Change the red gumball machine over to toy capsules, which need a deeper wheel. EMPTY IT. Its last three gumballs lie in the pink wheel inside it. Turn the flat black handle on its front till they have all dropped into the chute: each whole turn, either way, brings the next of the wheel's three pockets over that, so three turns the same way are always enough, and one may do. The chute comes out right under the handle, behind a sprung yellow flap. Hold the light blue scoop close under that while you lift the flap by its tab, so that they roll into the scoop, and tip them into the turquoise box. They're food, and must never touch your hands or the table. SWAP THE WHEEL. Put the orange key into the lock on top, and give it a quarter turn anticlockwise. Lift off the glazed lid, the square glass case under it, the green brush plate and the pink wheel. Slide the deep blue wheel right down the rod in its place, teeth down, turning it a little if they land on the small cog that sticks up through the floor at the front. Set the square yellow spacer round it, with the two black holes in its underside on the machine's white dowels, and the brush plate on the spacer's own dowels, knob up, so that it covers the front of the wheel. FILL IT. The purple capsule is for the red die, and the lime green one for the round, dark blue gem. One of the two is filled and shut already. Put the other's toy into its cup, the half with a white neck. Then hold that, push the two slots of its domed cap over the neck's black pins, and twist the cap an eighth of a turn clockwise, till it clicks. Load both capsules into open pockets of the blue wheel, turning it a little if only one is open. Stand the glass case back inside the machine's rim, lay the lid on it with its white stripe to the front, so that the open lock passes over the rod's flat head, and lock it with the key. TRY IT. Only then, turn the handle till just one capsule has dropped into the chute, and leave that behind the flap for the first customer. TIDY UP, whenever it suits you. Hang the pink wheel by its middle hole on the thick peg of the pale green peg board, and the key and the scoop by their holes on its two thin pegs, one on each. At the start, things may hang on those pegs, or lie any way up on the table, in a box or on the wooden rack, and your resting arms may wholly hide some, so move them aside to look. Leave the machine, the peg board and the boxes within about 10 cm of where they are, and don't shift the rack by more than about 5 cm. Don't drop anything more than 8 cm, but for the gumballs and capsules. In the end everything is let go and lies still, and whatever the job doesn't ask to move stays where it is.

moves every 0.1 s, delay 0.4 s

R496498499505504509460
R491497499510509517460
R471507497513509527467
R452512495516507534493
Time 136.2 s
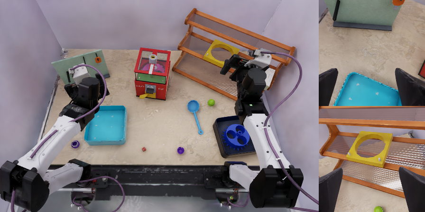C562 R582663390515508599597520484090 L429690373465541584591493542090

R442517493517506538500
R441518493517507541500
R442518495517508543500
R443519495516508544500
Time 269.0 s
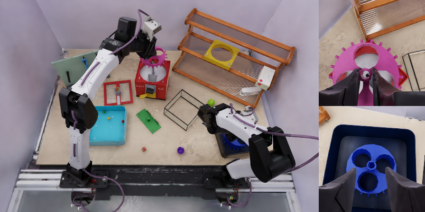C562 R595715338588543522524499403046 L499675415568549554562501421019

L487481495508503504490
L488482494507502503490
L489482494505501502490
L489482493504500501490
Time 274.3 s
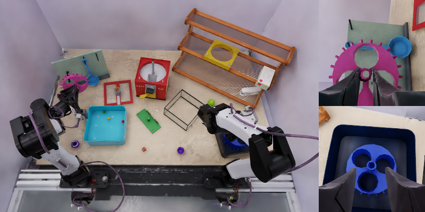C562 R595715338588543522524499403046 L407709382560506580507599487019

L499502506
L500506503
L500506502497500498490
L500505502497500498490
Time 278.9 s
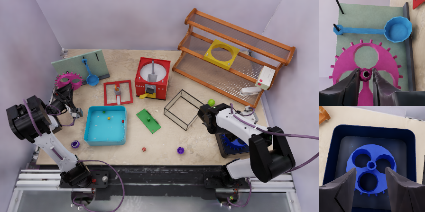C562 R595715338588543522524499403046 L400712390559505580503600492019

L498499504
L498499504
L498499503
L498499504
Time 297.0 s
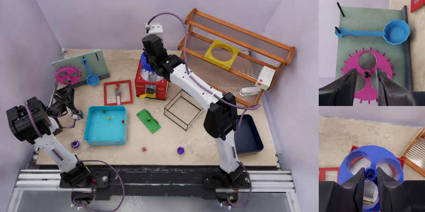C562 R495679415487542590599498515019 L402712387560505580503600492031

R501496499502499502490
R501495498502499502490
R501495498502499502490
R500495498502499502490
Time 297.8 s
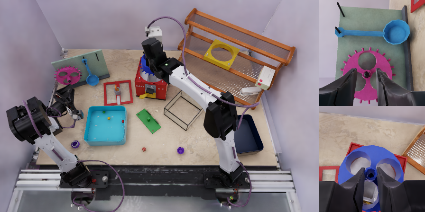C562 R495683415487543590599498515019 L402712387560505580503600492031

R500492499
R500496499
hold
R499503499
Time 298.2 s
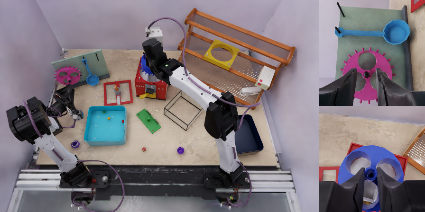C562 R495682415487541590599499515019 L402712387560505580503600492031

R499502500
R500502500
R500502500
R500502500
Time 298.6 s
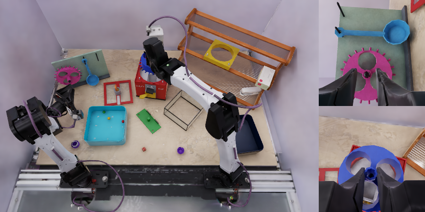C562 R495680414486540590599500515019 L402712387560505580503600492030

R500502500
R500502500
R500502500
R500502500
R500502500
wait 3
R500509500
R500516500
R500524500
R500530500
R500529500
R500528500
R500526500
R500524501
R500520500
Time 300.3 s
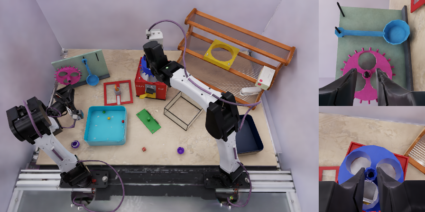C562 R495686414486541590599499516019 L402712387560505580503600492031

R500519500
R500519500
R500520500
R500520501
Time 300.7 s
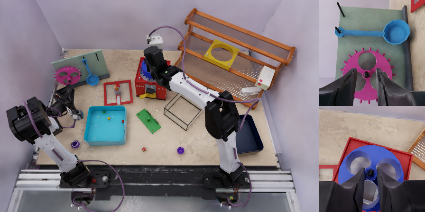C562 R495692414486541590599499516019 L402712387560505580503600492031

R500521500
R500521501
R500520500
R500518500
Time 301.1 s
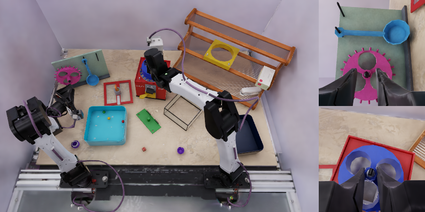C562 R495694414486540590599500516019 L402712387560505580503600492031

R500518500
R501518501
R501518501
R500516500
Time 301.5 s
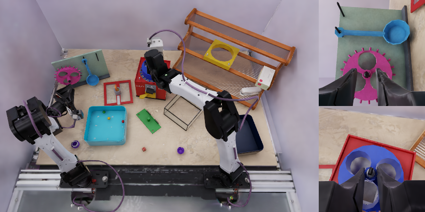C562 R495695414485540591599500516019 L402712387560505580503600492031

R500513500
R500512500
R501511500
R500510500
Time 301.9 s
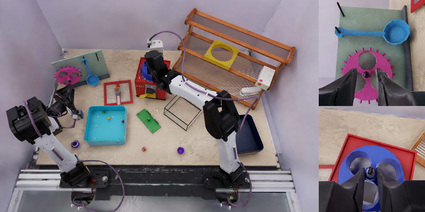C562 R495696414485539591599500516019 L402712387560505580503600492031

R500504500
R500503499
R501503500
R501503500
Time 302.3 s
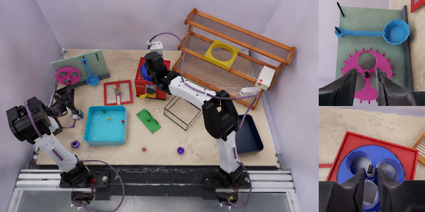C562 R495698415486540591599500516019 L402712387560505580503600492031

R501503500
R500503499
R500503499
R500502499
R500502500
R500502500
R500502500
R500502499
R500502499
R500502499
R501502500
R501502500500501499534
R501502500500501499534
R500502499500500499531
R500494499
R499494499
R499495499
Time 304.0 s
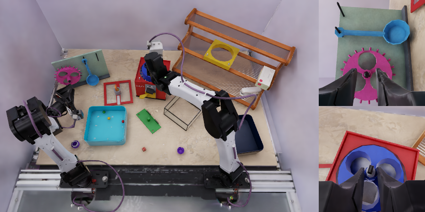C562 R495699415487540591599499515035 L402712387560505580503600492031

R499495499
R501493495500500500500
R503491492
R504486484
R505480476
R504472471
R502466470502498501500
R509465472504495502500
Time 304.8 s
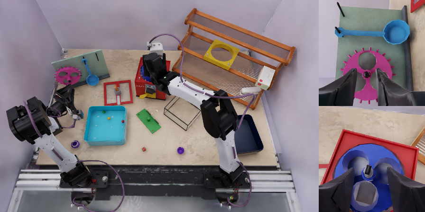C562 R496700415488541591599499514052 L402712387560505580503600492030

R519465474506492502500
R530467480507489501500
R535466488508487500500
R539466497510483500500
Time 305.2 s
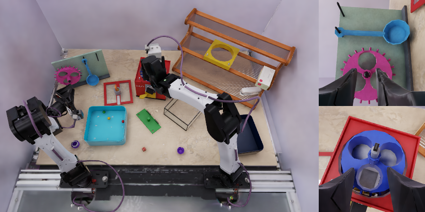C562 R494699406485545588598496518052 L402712387560505580503600492030

R539467500511479499500
R545469500511472497500
R550469500511466496500
R560469503512463495500
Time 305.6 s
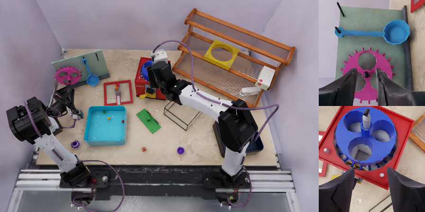C562 R505698397476549584595493531052 L402712387560505580503600492030

R566471505512461494500
R568477503511460492500
R567484499509459491500
R566479503509462491500
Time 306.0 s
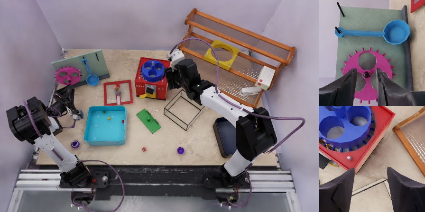C562 R524696397459550576585490552052 L402712387560505580503600492030

R566474511510464493500
R556476524510474495500
R547480532509484497500
R526485529507490499500
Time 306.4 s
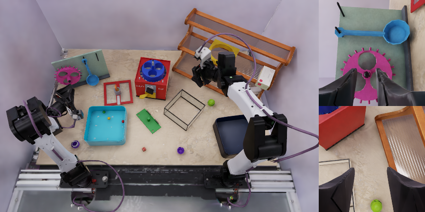C562 R551694400443552563566483573052 L402712387560505580503600492030

R515486526506493499500
R507485519506494500500
R506485515507496500500
R505486508506498500500
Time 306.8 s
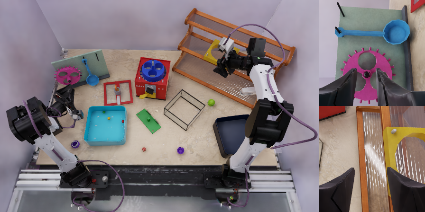C562 R570690410437552557554477581052 L402712387560505580503600492030

R505486505506498500500
R504486505506499500500
R504485505506499500500
R504486506506499500500
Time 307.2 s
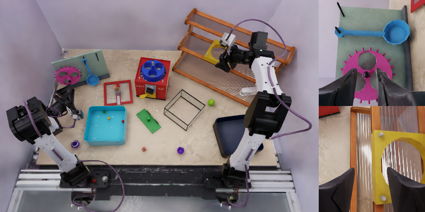C562 R571689415434552555550476583052 L402712387560505580503600492030

R504486506506499500500
R504487505505499500500
R503491504504499500500
R501495502
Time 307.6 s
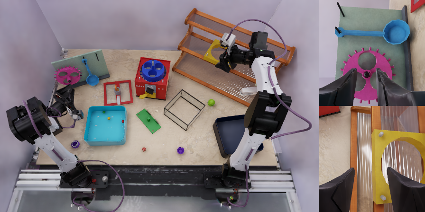C562 R571689415434552555550476583052 L402712387560505580503600492030

hold
hold
hold
hold
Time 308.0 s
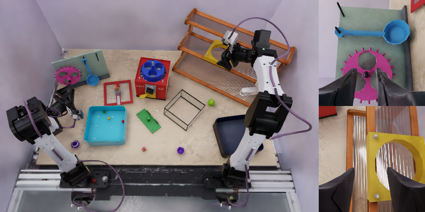C562 R572686416434549556550473582052 L402712387560505580503600492030

R499509505501500500476
R498515508501500500476
R497521509500500500482
R495526507
R495524504
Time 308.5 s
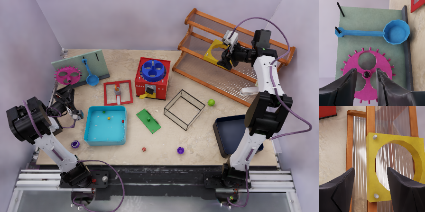C562 R572686416433549556549472582049 L402712387560505580503600492030

R494521502
R495518502
R495518501
R494520501
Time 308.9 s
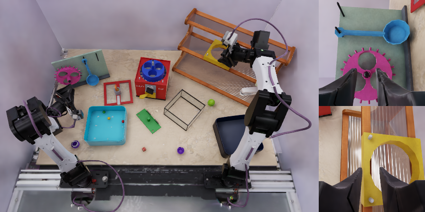C562 R573689420434548558549470582028 L402712387560505580503600492030

R494521501497500501500
R494521500496500501500
R495518500496501501500
R495516498496501501500
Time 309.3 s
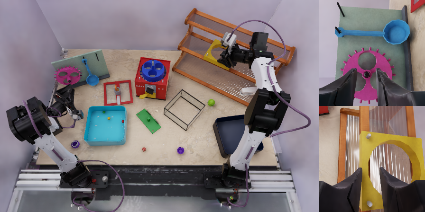C562 R573691421434547558549468581028 L402712387560505580503600492030

R495517497495501501500
R495517496494501501500
R495517495494501501500
R495517495494501501500
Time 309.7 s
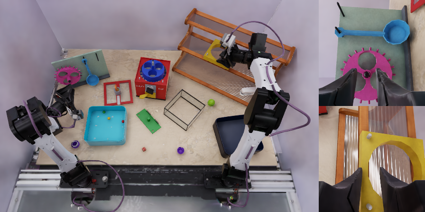C562 R573692422433546559548467581028 L402712387560505580503600492030

R496517495494501501500
R498514496495502500500
R501513497495502499500
R499513493494502500491
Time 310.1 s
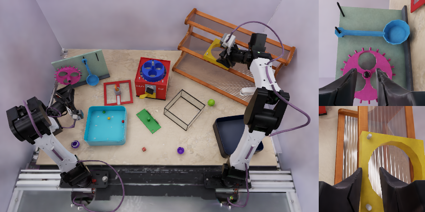C562 R572693422433545558548467581028 L402712387560505580503600492030

R497513488492502500491
R496513485489502501493
R495511483488502502500
R496511483487502502500
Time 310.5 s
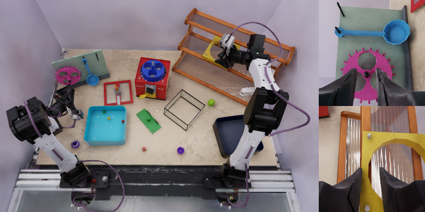C562 R571693422432544558548468582026 L402712387560505580503600492030

R496510482485502503500
R495510480483502504500
R497507483484502504500
R498500488486502505500
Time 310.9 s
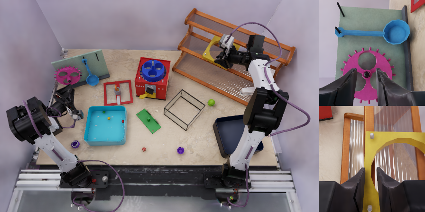C562 R570693421430544557549471582018 L402712387560505580503600492030

R498492490487501507500
R498488493490501506500
R499487494494500505500
R499486495497500504500
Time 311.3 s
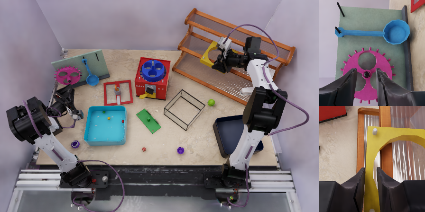C562 R567699416429550549550487586018 L402712387560505580503600492030

R500486497499499503500
R500485499
R500484500
R501485500502499502500
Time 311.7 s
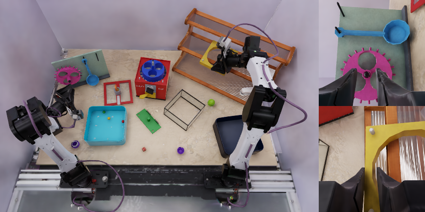C562 R566700414428553545551498586018 L402712387560505580503600492030

R501489500
R502492500
R502496500
R501497500
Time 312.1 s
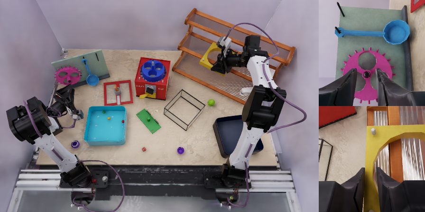C562 R566698414427552544551500586018 L402712387560505580503600492030

R500497501
R500498501
R500498501
R500498501
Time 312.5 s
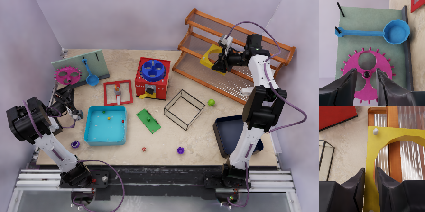C562 R566697413426551544551500586018 L402712387560505580503600492030

R500498501
R500498501
R500498501
R500498501
R500498501
R500498501
R500498501
R500498501
R500498501
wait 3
R500499500501500500481 L500500500500500500515
R500499500501500500481 L500500500500500500515
R500499500501500500483 L500500500500500500511
R500499500501500500484
R500499500500500500484
hold
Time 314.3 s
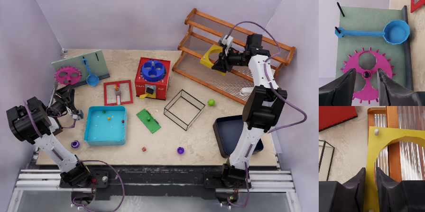C562 R566697413426551544551500586017 L402712387560505580503600492039

R499497496 L504510497493501497500
R497494492498501500490 L509520494486502494500
R494486489499501500490 L516518490481503493500
R491479486501502500490 L523511487480504494500
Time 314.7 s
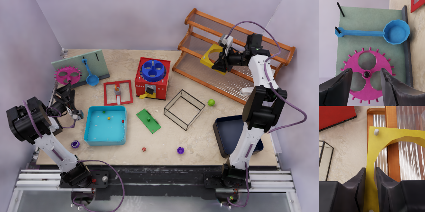C562 R567697414426551544551499586017 L402712387560505580503600492045

R483484469497501500490 L529505485478506494500
R478493454493500501490 L533505484476507494500
R459492456491494501490 L537508482472508492500
R445488465491489500490 L539509480469508492500
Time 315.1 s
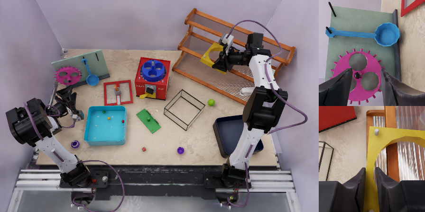C562 R566692413426549546551496586017 L403715385561512579508598480045

R431483478491485500490 L546509474463508490500
R425481483491484499490 L552507470459509489500
R425482490492486499490 L561501468455511488500
R427492493491489498490 L567497467452512488500
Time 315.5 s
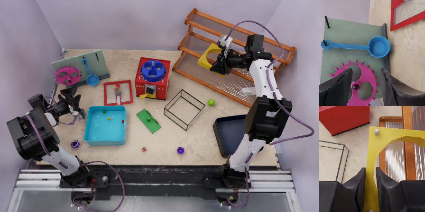C562 R559686402424549543548497588017 L411713382565522573510593463045

R434506495488493497490 L573496468452512488500
R440511497487495497490 L576497469452511488500
R445513500488498496490 L577504472454510488500
R446513501489500496490 L576509476456509489500
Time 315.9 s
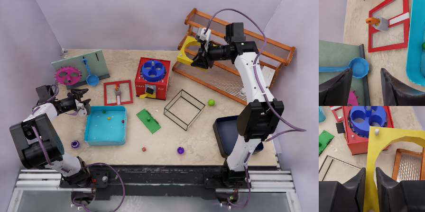C562 R533673398416547528528492596017 L425712378574538555511575434045

R445512505492501497490 L576516481461507490500
R443512507494502497490 L576518485467505491500
R452518509496501498490 L574521487474504492500
R463526511497502499490 L572524490480504493500
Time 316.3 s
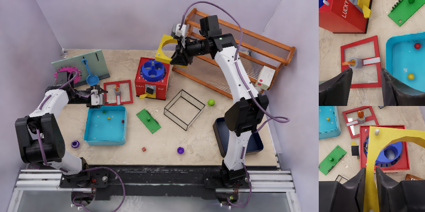C562 R509669396414548517516495599017 L452709371586547522502540408045

R483535510495503497490 L560529488485503495500
R495540512495505497490 L550531485487503496500
R501538509494505496490 L534525487491502497500
R502533506494504496490 L523519489494501498500
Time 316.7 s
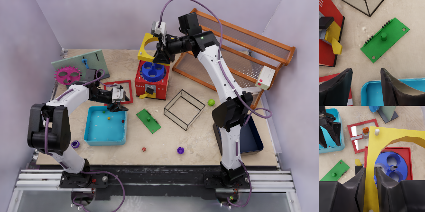C562 R492668394413547512511495599017 L475716365589545502496513401045

R502514505498504498490 L513511494497501499500
R501505506500503499490 L508507496
R501506505499503499490 L506505498
R502504504499503499490 L505505497
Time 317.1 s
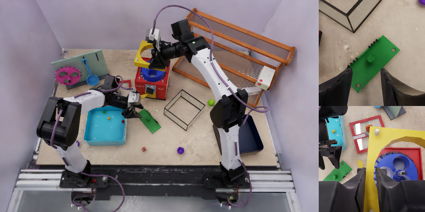C562 R491677395414550510512500599017 L486723361590543494492502400045

R502504504499503499490 L505506497
R502504504499503499490 L504505496
R502505503499503499490 L503503497
R502505503499503498490 L501501498
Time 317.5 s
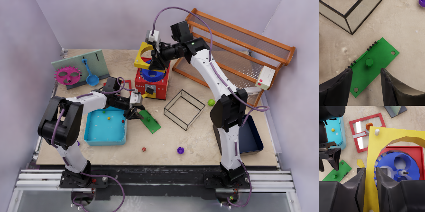C562 R491679395414550510512500599017 L488724360590543494493502400045

R502504501
hold
hold
R500498499
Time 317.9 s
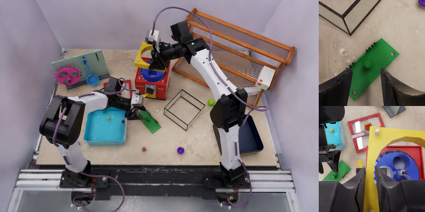C562 R491679396414550512513500599017 L489725360590543493492501400045

R500498499
R500498499
R499497499
R499498499
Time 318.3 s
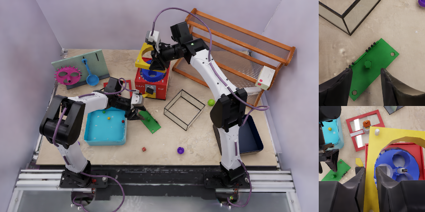C562 R491680396415552513515500599017 L489726360590543493492501400045

R500498499
R500497499
R500498499
R500498499
R500498499
R500498499
R500498499
R500498499
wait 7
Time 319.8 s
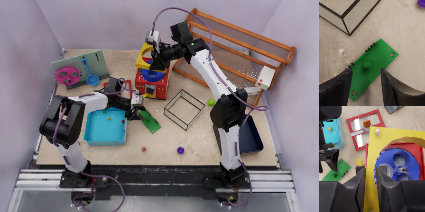C562 R491680396415552513515501599017 L489726360590543493492501400045

hold
R499511500501498500490
R499522500502496500490
R499531501502494500490
R498535502502494500490
R497532504503494501490
R498525504503495501490
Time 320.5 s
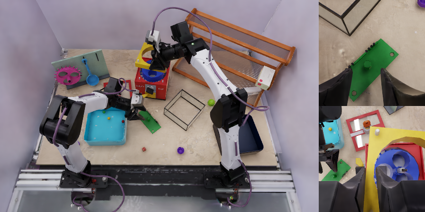C562 R492680396415552513515500599017 L489726360590543493492501400045

R498522504503495501490
R498519504503495501490
R499521503502496501490
R499525502500496501490
